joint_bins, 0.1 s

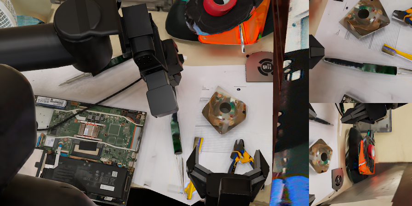R joints 54 -9 0 -118 -6 -16 3, 249 -230 114, 95 13 -27, 13 -99 -2, 107. L joints -51 15 -81 -89 -40 6 -73, 379 -97 90, 9 -22 -97, -40 89 -24, 0. Camera 40 -192 879, 33 14 -93, 21 -98 -8

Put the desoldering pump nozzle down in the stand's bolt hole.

132 128 128 129 128 123 128 255 127 125 123 130 122 128 125 77
